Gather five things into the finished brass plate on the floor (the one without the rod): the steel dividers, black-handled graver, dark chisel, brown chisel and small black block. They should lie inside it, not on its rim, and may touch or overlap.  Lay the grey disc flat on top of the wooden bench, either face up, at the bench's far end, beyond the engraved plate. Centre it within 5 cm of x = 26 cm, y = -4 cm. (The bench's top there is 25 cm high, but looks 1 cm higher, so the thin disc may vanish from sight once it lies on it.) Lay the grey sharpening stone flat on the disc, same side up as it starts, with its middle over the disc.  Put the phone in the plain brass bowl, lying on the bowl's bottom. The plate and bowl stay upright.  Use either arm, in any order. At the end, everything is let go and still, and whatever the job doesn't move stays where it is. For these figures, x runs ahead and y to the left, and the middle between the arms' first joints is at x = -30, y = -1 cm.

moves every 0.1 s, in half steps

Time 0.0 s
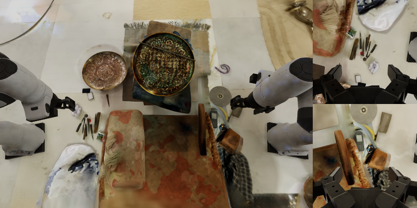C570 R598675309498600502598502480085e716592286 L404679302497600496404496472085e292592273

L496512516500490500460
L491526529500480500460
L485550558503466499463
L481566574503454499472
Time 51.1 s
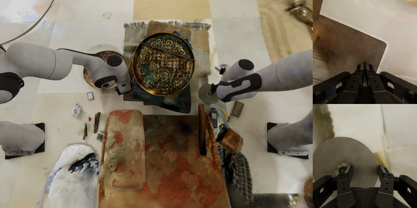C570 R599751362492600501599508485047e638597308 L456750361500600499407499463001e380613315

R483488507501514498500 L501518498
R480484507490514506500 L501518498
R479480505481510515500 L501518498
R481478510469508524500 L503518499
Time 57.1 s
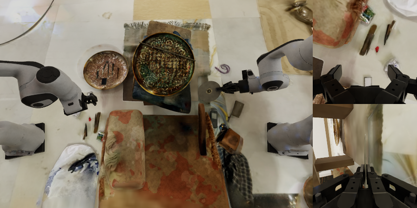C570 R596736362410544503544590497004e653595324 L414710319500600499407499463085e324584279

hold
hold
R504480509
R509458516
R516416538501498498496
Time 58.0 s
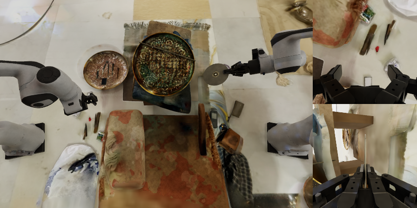C570 R598706378411546502546589499004e676585309 L414710320499600499407499463085e324584279

R474402577498498495496
R462412582498498495496
R453416582
R445424584497496496496
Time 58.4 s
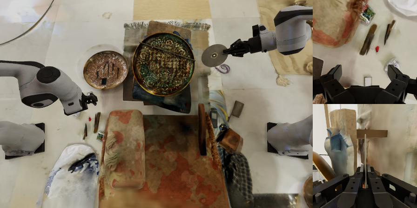C570 R590687395412548501548588499004e678585307 L414710320499600500407499463085e324584279

R442424587498496495496
R438424589
R437424587500498496496
R427432581
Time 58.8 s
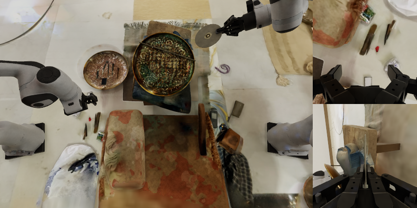C570 R580672411414550500550586500004e671587312 L414710320499600500407499463085e324584279

R417436578497498496496
R397448565497496496496
R389458558500496496496
R375472542500498496496
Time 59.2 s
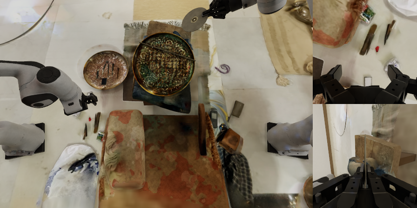C570 R558659426415553499553585500004e656594322 L414710320499600500407499463085e324584279

R368486529
R363498517500498496496
R363502514
R380522515499498497496
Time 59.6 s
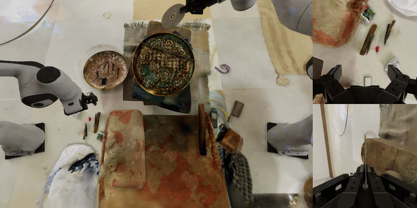C570 R530658429416555498555584501004e641604329 L414710320499600500407499463085e324584279

R396540516
R442554514
R478548511
R503532504
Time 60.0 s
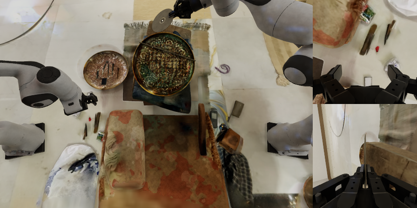C570 R520668432417556498556583501004e634613334 L414710320499600500407499463085e324584279

R498524499
R490524493
R491528495
R496516498
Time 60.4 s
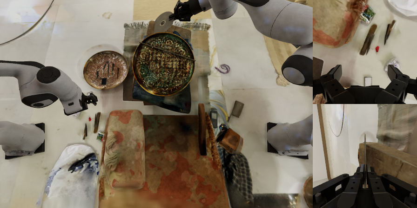C570 R521672432417556497556583501004e633614335 L414710320499600500407499463085e324584279

R495506497
R495504497
R495504497
R495504497
R495504497
R496504498
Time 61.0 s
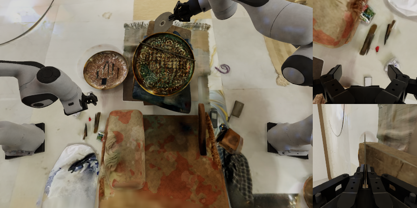C570 R520673432417555497555583501004e633615335 L414710320499600500407499463085e324584279

hold
hold
R498502499501500498536
R498504499501500498536
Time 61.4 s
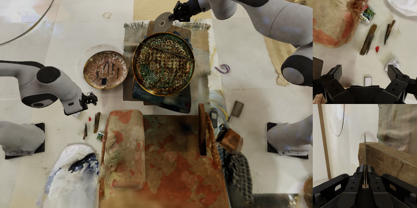C570 R520673432417555497555583501005e633615335 L414710320499600500407499463085e324584279

R500504500501500498535
R500498500500500500526
R496510500500500500517
R489526499498500499508
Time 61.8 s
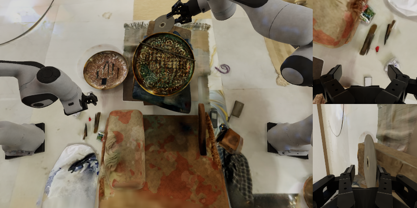C570 R520675432417556497556583501040e632616335 L414710320499600500407499463085e324584279

R485542499
R481542501
R499526502
R515514501
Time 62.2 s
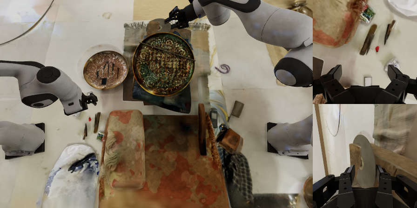C570 R518682432417556497556583501040e630619337 L414710320499600500407499463085e324584279

R531502501
R535500498
R534494496
R533488498
